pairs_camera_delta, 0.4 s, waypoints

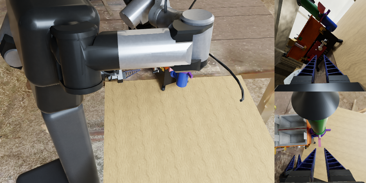R 120 -114 1048, 44 47 76, 38 67 -64, 29. L 4 -112 1223, 98 -15 14, 13 98 15, 27. Camera 895, 0 -69 -73

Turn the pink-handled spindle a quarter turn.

R: position x=-20 y=-26 z=-36 rotation rx=+0.4 ry=-0.1 rz=-0.5 grip=+1 | L: position x=+0 y=+0 z=+0 rotation rx=-0.1 ry=-0.1 rz=+0.0 grip=-1
